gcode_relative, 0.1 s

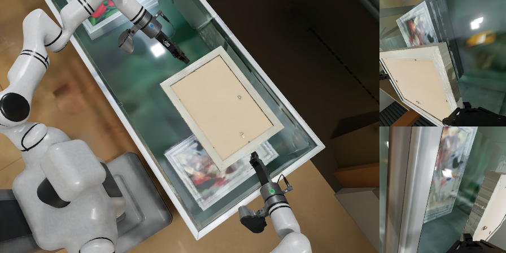R 489 -184 21, 33 71 -63, -27 71 65, 0. L 489 204 19, 35 -69 -63, 27 72 -64, 0. Camera 254 -167 919, 12 19 -97, 83 -55 0

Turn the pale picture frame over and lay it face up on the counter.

T1 G91 G1 X1.9 Y2.1 Z1.1
T2 G91 G1 X-0.3 Y-4.1 Z0.4
